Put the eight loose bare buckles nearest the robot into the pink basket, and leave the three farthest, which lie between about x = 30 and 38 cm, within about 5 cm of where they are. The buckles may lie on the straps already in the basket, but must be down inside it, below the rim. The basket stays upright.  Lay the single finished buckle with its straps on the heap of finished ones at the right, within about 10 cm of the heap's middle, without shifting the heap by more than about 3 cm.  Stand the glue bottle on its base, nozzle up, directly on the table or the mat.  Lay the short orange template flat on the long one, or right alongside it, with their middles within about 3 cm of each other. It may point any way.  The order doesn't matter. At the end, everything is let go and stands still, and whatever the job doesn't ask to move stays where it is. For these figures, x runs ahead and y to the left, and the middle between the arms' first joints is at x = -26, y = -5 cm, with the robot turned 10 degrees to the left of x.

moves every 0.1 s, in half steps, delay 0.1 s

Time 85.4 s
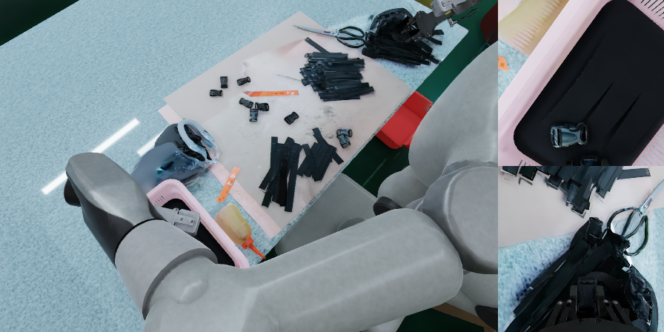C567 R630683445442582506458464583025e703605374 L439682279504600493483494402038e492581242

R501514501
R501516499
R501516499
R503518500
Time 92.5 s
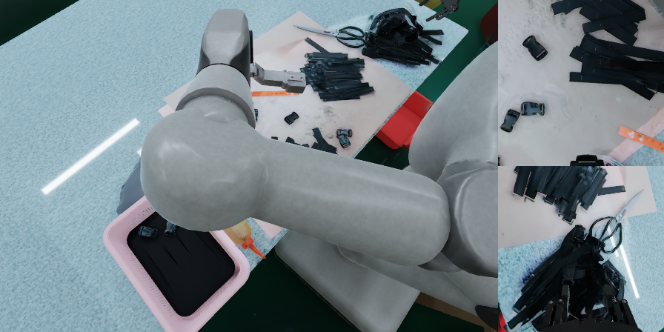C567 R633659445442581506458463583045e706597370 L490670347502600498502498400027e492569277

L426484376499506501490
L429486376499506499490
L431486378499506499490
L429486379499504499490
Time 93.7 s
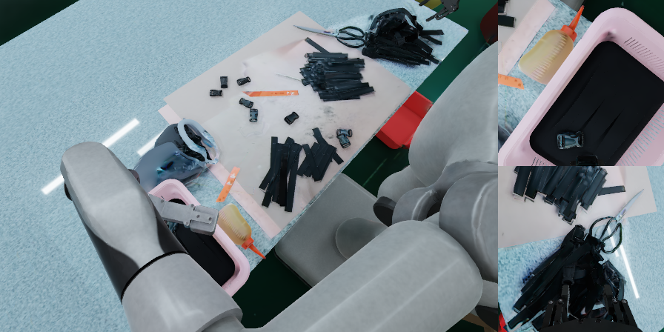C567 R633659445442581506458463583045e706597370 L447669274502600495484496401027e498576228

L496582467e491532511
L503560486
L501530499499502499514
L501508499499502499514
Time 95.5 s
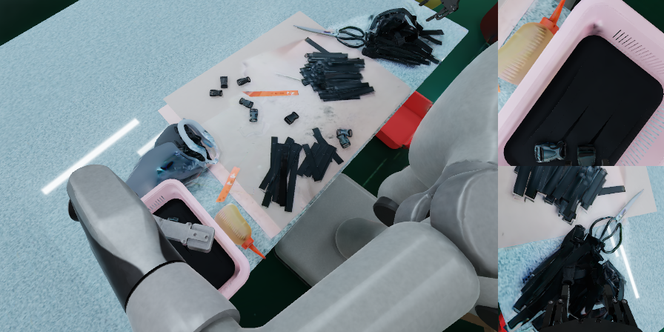C567 R633659445442581506458463583045e706597370 L449668274504600493482494402040e498578228

L542472629508510509500
L556500641506512506500
L555510639503512506500
L558516636503514506500
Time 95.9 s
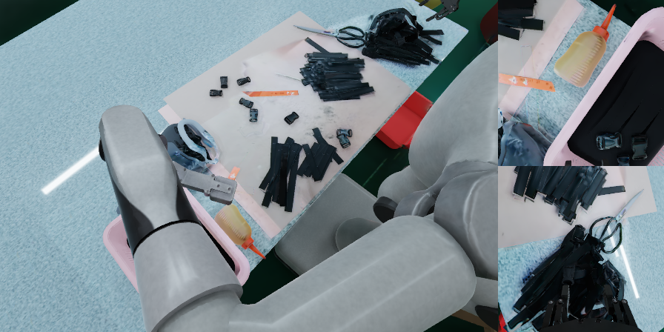C567 R633659445442581506458463583045e706597370 L457665297498600497478497402040e495575235

L559516638504514507500
L561516636503512506500
L562516638503512506500
L558516639504512507500
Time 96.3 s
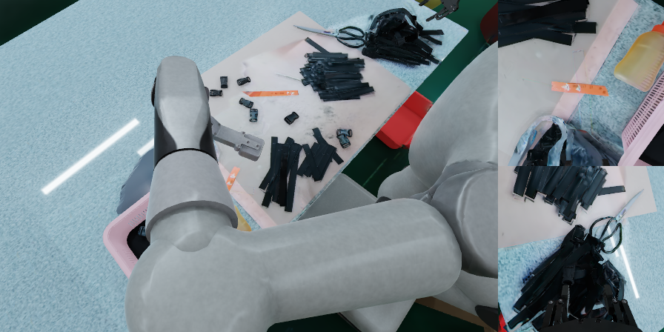C567 R633659445442581506458463583045e706597370 L468668325493600500471498404040e491573254

L559518638504512507500
L559518638503512506500e514500629
L561518639503512506500e525504632
L558518636503512509500
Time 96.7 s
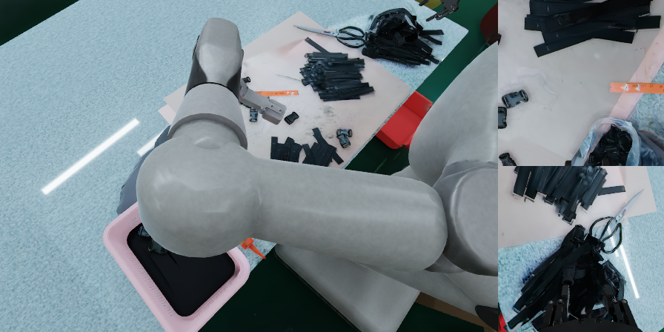C567 R633659445442581506458463583045e706597370 L479671353489599504464500407040e492574278

L561522636504510507500
L558532631504510507500
L555544622504510507500
L540546584503510506500
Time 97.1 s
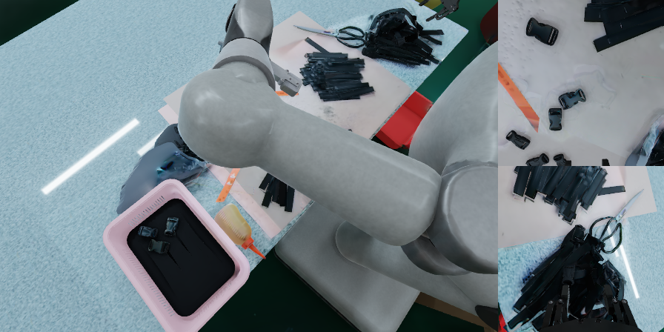C567 R633659445442581506458463583045e706597370 L491677382483598508457500409040e501580302

L528540548500506503500
L510522518
L504510507
hold
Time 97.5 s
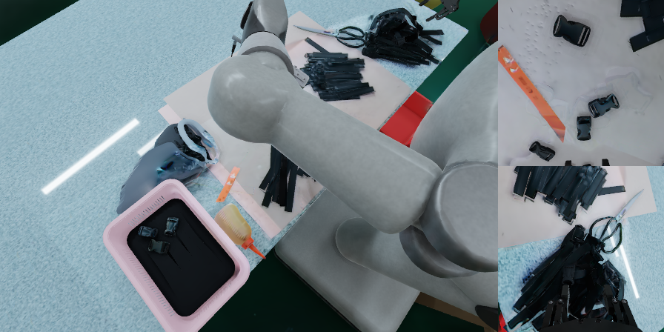C567 R633659445442581506458463583045e706597370 L494682388482598509455500411040e507585311

hold
hold
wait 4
L503516497500502500500
L506532497501504501500
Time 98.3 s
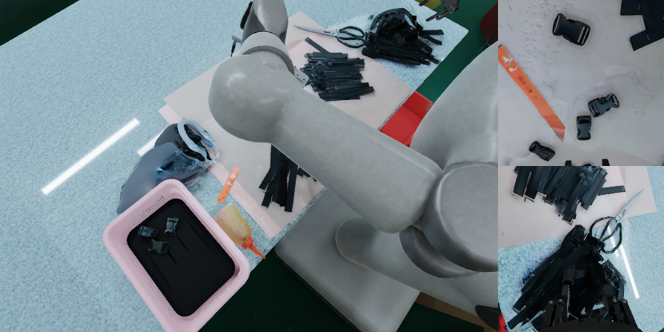C567 R633659445442581506458463583045e706597370 L494683389482598509455500411040e507586311

L509560494
L511578494500504500500
L510566493
L506544494
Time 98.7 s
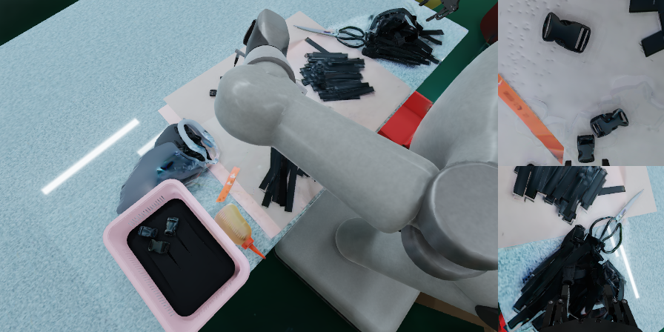C567 R633659445442581506458463583045e706597370 L495694388481598510452500412040e509591312

L500520500500500500469e503524497
L500508500500500500469e499516496
L503500500500498497479
L500498500499500499487
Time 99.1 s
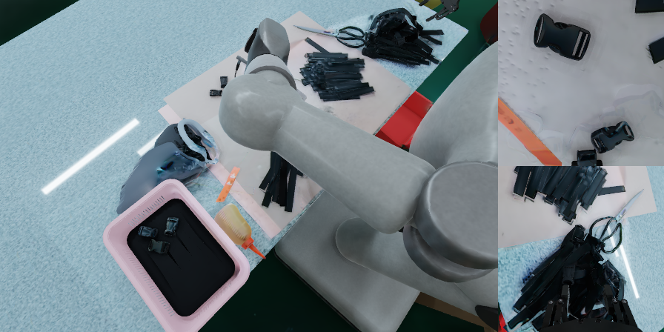C567 R633659445442581506458463583045e706597370 L496698388481598510452500412023e510595312

L500500500500500500487
L503500500501500499487
hold
hold
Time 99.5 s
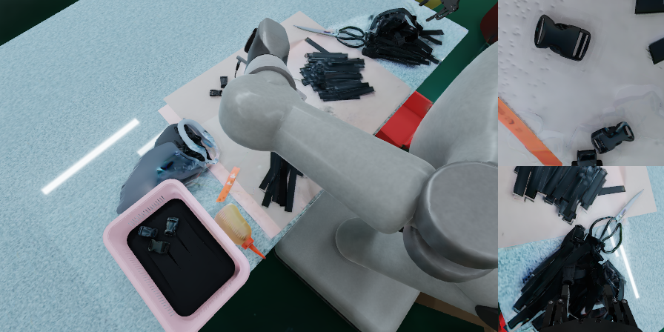C567 R633659445442581506458463583045e706597370 L496698388481598510452500412023e509595312

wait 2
L500480500
L500460500
L492414491501496501490
L486382477500494500490
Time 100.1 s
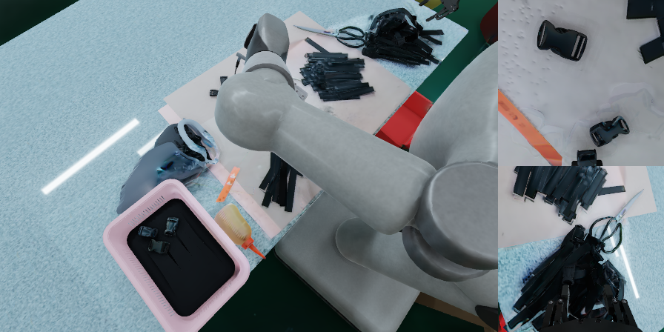C567 R633659445442581506458463583045e706597370 L496691386482598509453499412023e506590308

L470382443500486497490
L460402410501480496490
L449440379500476494490
L448464369499474493490
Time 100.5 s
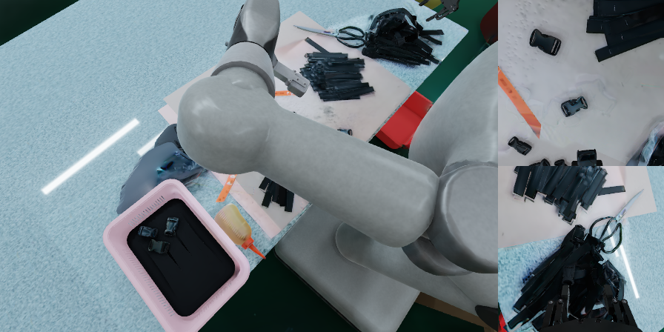C567 R633659445442581506458463583045e706597370 L491673372484599506462500408023e497579295

L446480362496472493490
L446482362496470493490
L448484361499470493490e487470381
L448484361499470493490e498470381
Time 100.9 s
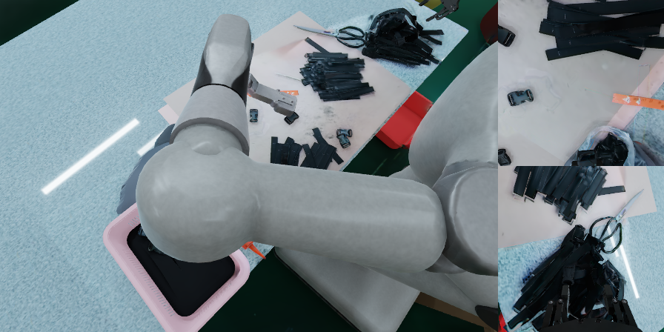C567 R633659445442581506458463583045e706597370 L481669345489599501481499402023e490574271

L446482362496472493490
L449482362496472493490
L449484362499470493490
L449484362499470493490
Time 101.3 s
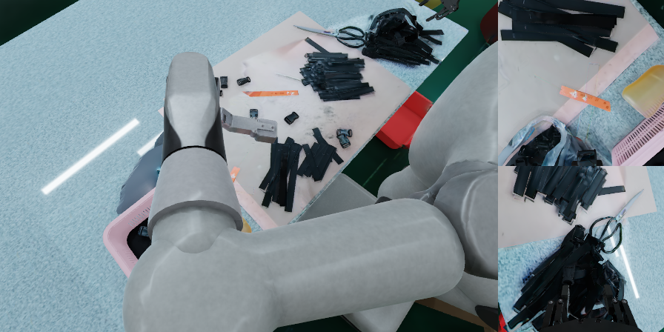C567 R633659445442581506458463583045e706597370 L471666316495600497500497400023e492571248

L449492362496470493490
L449500365497470494490
L459542392497476494490
L470580420500480494490
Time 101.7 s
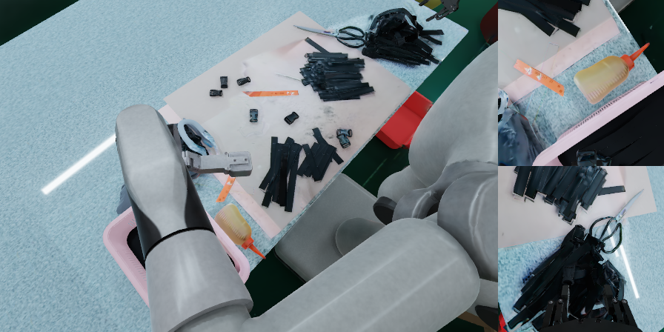C567 R633659445442581506458463583045e706597370 L461666290501600494520494402023e497575229

L488580453499488496490
L497562475496494499490
L500532494497498500516
L500512497497500500516
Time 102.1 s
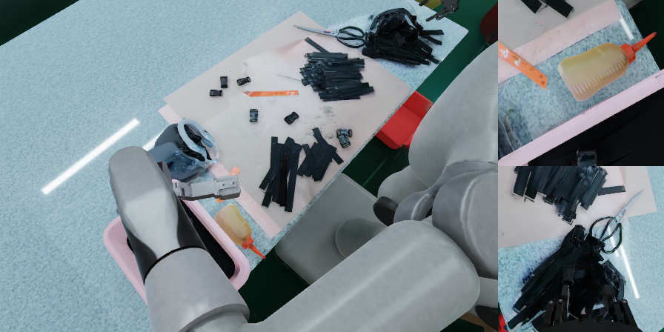C567 R633659445442581506458463583045e706597370 L459679282503600494527494404024e498578228

L499502499500500500513
hold
hold
hold
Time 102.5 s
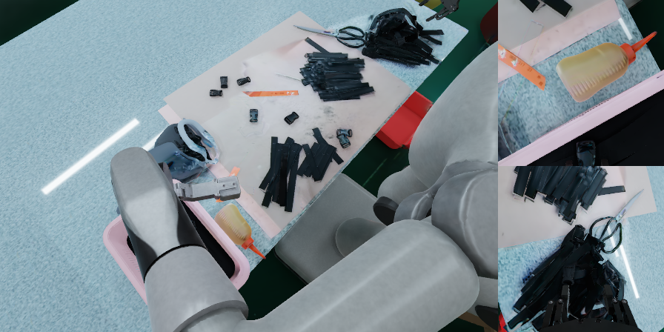C567 R633659445442581506458463583045e706597370 L459679282504600494527493404038e498578229

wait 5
L500480500
L501462501
L514432537504488499500
L528414565509478497500
L543446604516466496500
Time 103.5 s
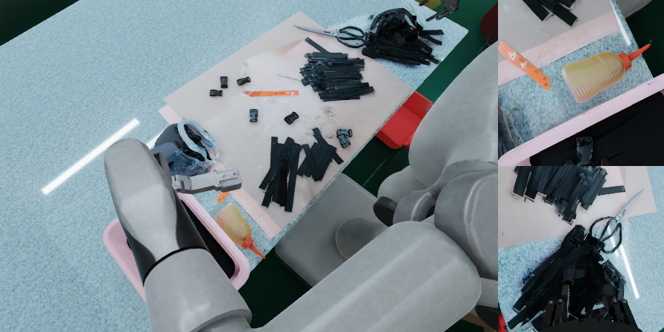C567 R633659445442581506458463583045e706597370 L461671284506600494533493406038e498577228

L558488625517456495500
L568516627514454492500
L569524625513456490500
L569526625513454490500
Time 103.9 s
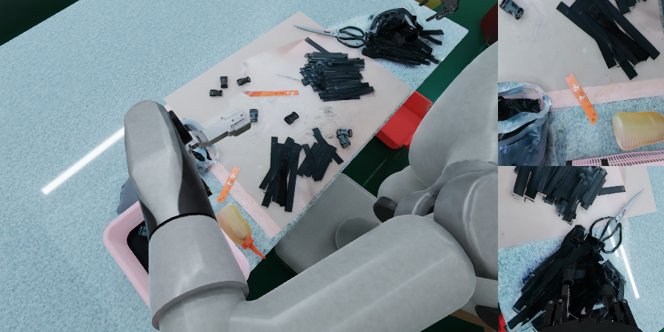C567 R633659445442581506458463583045e706597370 L472669309510599509563501422038e495575235

L572526625516454490500
L572528622516454490500
L574528621514454489500
L575530622514456489500
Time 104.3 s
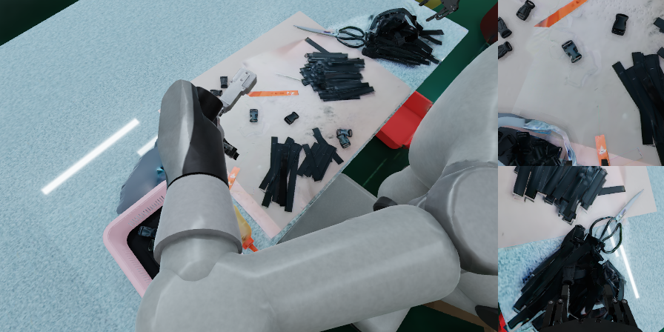C567 R633659445442581506458463583045e706597370 L485674335510596525587504451038e491580247

L576534624516456490500e495592564
L571544613513460490500e505602562
L571554601513462487500
L549546567509474492500
